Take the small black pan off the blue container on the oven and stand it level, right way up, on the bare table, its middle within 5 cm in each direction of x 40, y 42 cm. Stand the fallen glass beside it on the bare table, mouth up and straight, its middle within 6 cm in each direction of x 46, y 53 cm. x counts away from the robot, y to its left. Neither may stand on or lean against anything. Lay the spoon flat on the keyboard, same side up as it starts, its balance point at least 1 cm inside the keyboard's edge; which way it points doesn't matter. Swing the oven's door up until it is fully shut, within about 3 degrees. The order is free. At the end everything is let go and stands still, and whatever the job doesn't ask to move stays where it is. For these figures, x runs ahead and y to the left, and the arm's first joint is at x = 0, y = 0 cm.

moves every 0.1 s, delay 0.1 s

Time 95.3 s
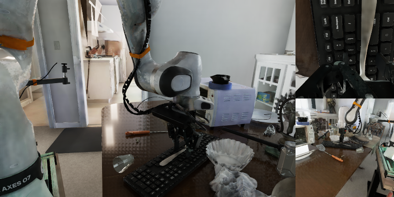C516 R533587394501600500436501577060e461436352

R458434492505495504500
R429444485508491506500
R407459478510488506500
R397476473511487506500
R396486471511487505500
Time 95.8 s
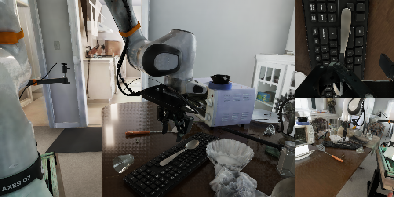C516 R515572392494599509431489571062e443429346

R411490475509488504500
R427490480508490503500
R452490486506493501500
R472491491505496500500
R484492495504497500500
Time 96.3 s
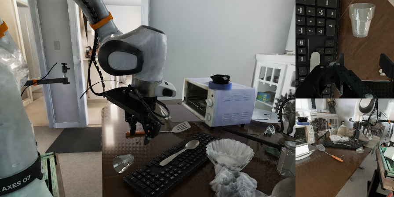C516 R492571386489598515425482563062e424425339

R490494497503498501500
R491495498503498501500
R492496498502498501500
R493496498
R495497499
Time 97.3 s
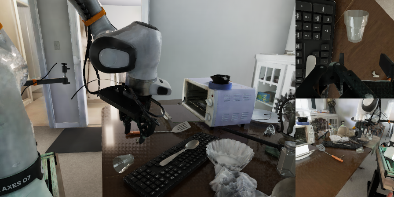C516 R489569385488598518424480561062e419426336

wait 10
R502500501
R502500502
R502499502
R495513496
R488527490500499500500
R481543484
R476554479500497500500
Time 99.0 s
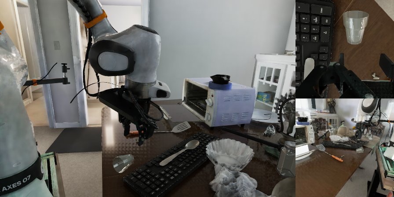C516 R487574385488598518424479561062e423426339

R478551479
R483544481
R491533487
R496525492
R500515495
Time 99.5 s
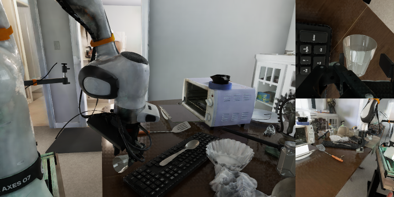C516 R479589380486597518423478560062e435427345

R504508497
R505503497
R506501497
R505500496
R505500496
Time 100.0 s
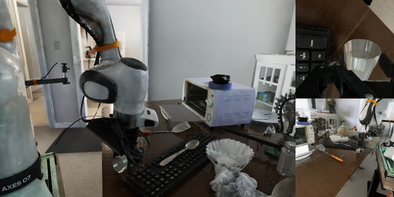C516 R479591381486597518422478559062e439428348

R503500496
R502500497
hold
hold
hold
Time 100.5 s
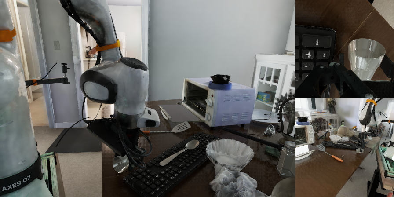C516 R480591380487598518422479559062e439428348

hold
R499500500500500500460
R499500500500500500460
R499500500500500500460
R499500499500500500460
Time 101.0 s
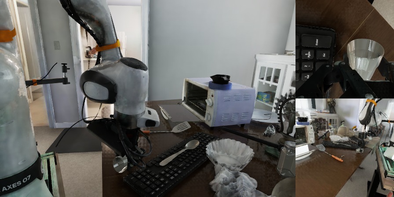C516 R480591380487598518422479559049e439428348

R501490502500500500460
R503480504499501500460
R506463514497505502490
R507448522496510504490
R505436539492517508490
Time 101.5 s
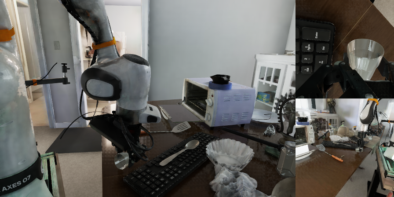C516 R482586383486598515423479561049e435427345

R502431551489523511490
R495439565485528516490
R488450574483532519490
R484464579482533523490
R483474582482534525490
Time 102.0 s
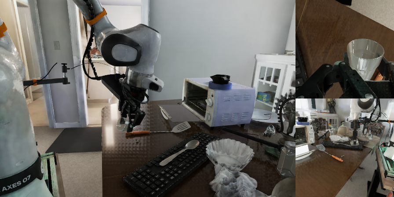C516 R478564408472595511452476584049e428426343

R482483586484535528490
R481488591486536530490
R479492595489536533490
R479493597491536534490
R479496598494536535490
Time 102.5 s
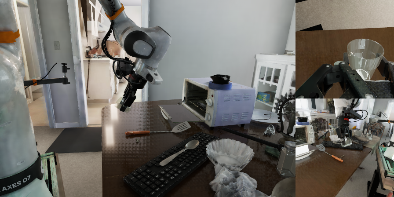C516 R470558441447583518500478598049e444431355

R478497598496535535490
R478500598498534534490
R478502598500533533490
R479507598503533531490
R480510598506532529490
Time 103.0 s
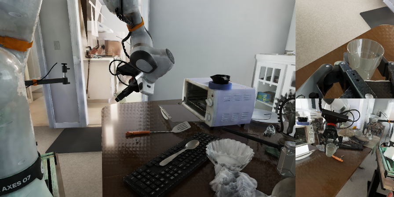C516 R462559477433557548549486586049e460442369

R480516597508531528490
R482520596510530527490
R487532580509525522490
R493543565509520518490
R500543543507514512490
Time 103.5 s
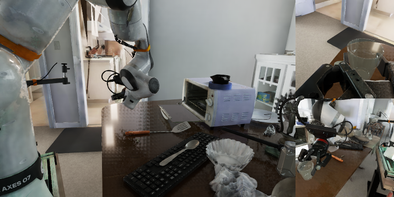C516 R453570506443532575579497561049e470458382

R506538529505509508490
R509527519504506505490
R509517516503504504490
R508511513503503503490
R507509511503502502490
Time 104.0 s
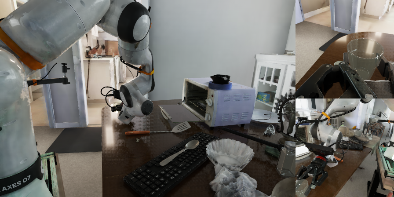C516 R453585510447527580583500555049e477473388

R506503510502501502490
R505503507
R504503506
R504503505
R504503505
R504503505
R504503505
R504503505
R502501503500500501527
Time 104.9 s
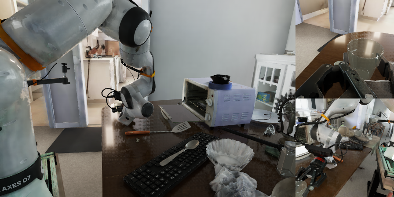C516 R454585512447525581584500555049e477475389

R501499500500500500527
R501499500500500500527
R501498500500500500519
R505484494504495494510
R509470487509490487500
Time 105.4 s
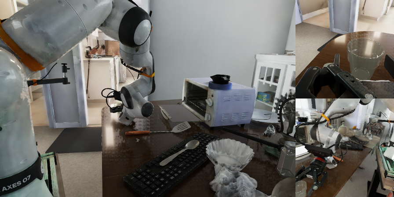C516 R454585512447526581584498555076e477473388

R520455480509483476500
R529441474507479468500
R537439476499479462500
R540443478492481458500
R540456483484485455500
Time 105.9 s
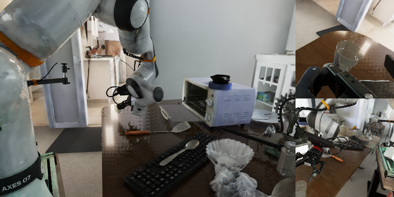C516 R466573507444543571562464570076e471463385

R538467487479488455500
R536477491479489454500
R537483493480490455500
R539489494482489455500
R542493495484489456500
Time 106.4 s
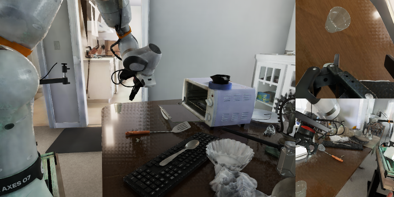C516 R481565505474584548521457588076e454450386

R544495497485488456500
R544496498486487456500
R543496499487486456500
R543498501487485455500
R541501502488485457500
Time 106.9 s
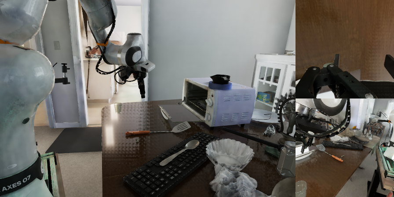C516 R496563504520593531479473594076e440450391

R539504503489485460500
R534505503491488466500
R530505502493490472500
R522504502495495481500
R516503501497498489500
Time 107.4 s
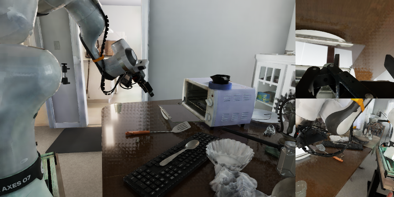C516 R506563505551581528456497590076e428455398

R511502501499500494500
R510500500500501497500
R509500499
R507501499
R506502499
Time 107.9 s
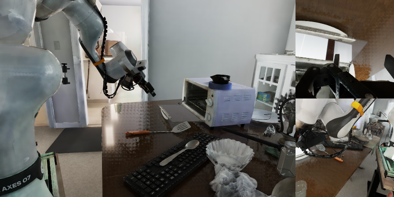C516 R508563505554579528455500589076e425457400

R504503499
R503502499
R502501499
hold
hold
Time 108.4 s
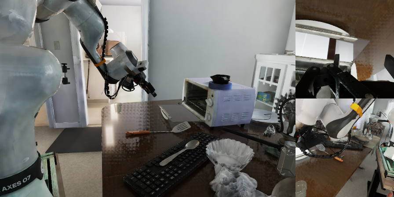C516 R509564505555579527456500590076e425457400

hold
hold
R498501500
R498501500
R498500500
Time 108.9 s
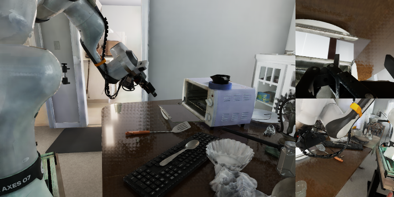C516 R509564505556579527456500590076e426457400

hold
hold
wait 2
R496512503502497497460
R491525506503494493460
R497544512506491489460
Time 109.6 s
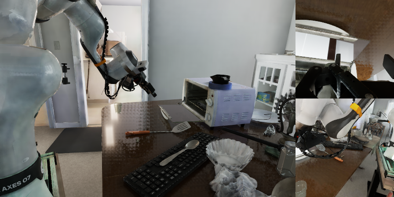C516 R508565506556578528455500589062e424461402

R504559516508490486460
R513563517508491486460
R518559519508492486460
R521541521507493489469
R522524523506495491479
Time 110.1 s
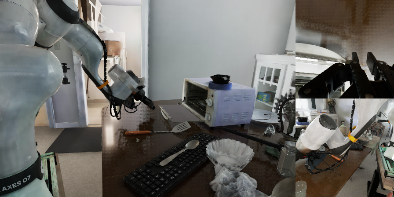C516 R511589508561569537448501585011e419479411

R524507523505496494489
R526496522504497496500
R524496516503498498500
R522496513503498499500
R513496511502497499500
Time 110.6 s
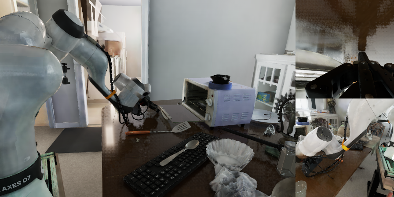C516 R520591512564566540447500585000e421490415

R505496510501497499500
R501488509500496499500
R501479508500496498500
R505467507500497499500
R508454507500497499500
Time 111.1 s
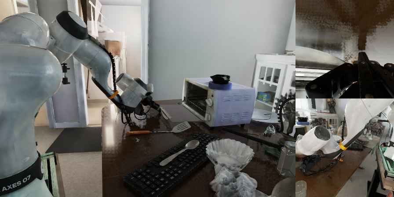C516 R521591513564565540447500585000e424489415

R514441508
R521431508
R530424507
R538424505
R546428503
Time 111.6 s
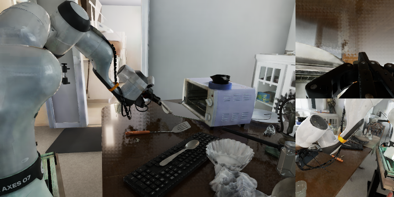C516 R523577516562566542445499584000e429481412

R551435502500499497500
R555443502500499497500
R558451501499500497500
R559462501498500497500
R559469501498500497500
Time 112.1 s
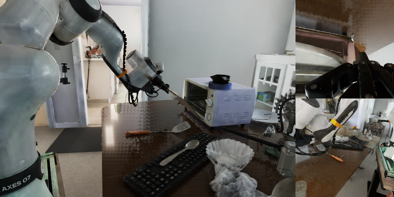C516 R538561518562566542446498584000e440473408

R556475503499499497500
R553480505499499497500
R547487504499499497500
R543493504499500497500
R536497505499500497500
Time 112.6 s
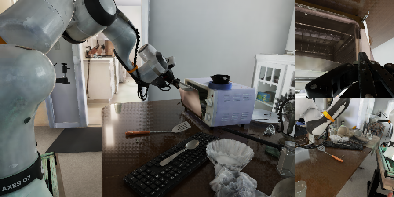C516 R552554519562566542445498584000e452474405

R531499506499499497500
R527501506499499497500
R524502505
R522503505
R521503504
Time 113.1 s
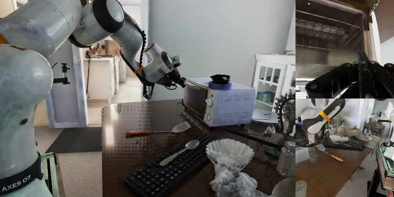C516 R559553521563565542446499584000e457478404

R517503504
R515503502
R515503502
R515503501
R515503501
